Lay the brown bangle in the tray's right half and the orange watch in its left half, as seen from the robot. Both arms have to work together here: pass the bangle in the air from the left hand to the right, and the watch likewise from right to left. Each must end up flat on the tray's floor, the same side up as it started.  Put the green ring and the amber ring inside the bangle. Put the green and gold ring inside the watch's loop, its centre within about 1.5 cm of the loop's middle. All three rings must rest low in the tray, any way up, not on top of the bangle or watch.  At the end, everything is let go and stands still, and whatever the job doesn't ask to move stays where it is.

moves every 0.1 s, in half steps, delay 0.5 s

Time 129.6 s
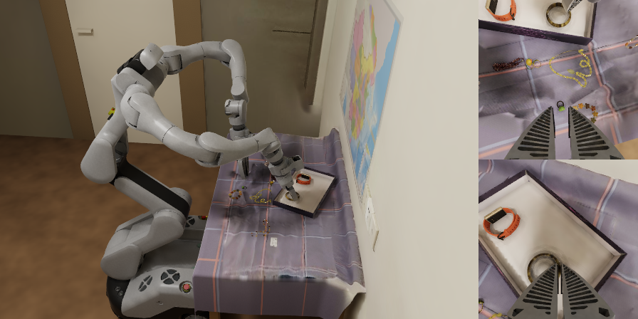C535 R563815623540591511529498404005e471717565 L507802650509599490469494405026e492672730

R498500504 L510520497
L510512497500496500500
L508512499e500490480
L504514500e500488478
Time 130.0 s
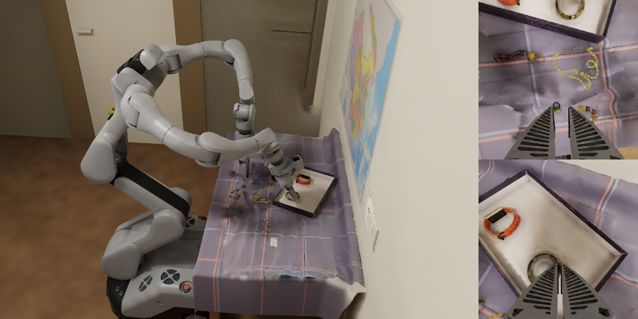C535 R563815623540591511529498404005e471717565 L507805649500600498479498402026e495669719

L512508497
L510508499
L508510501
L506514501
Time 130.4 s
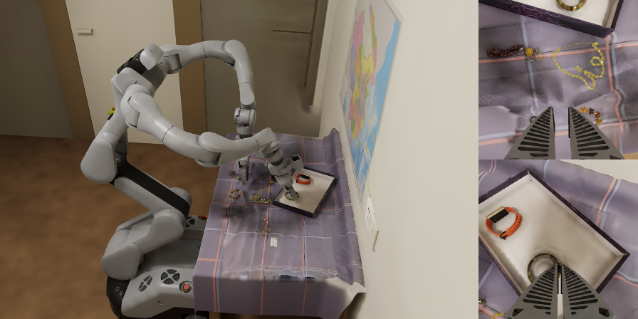C535 R563815624540591511530498405005e471717565 L506810649499600498480498402026e495669714

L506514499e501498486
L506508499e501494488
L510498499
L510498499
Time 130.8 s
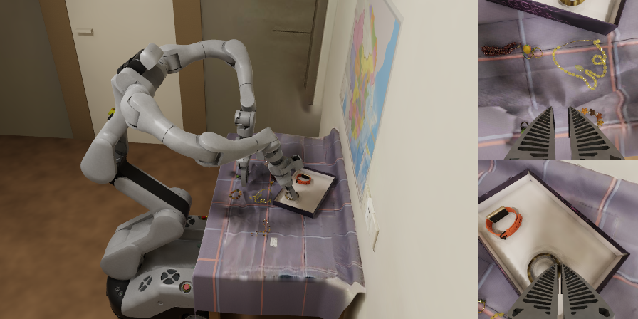C535 R563815624540591511530498405005e471717565 L506812649499600498480498402026e495668711

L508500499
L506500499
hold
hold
